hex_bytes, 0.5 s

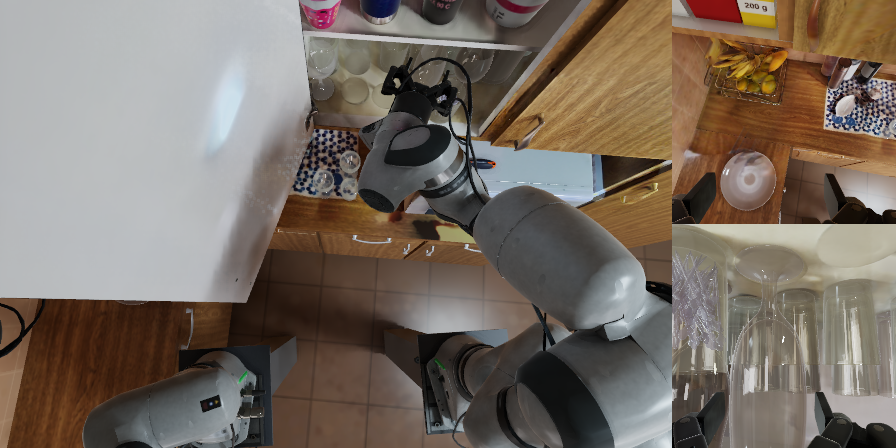R 192 803 486, 35 30 89, -93 0 37, 76. L -533 736 152, -4 88 47, 100 0 8, 89. Camera 1496, 0 98 19, 100 0 0

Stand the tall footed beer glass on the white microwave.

7C58077F0800800800D1980080080080080080000B
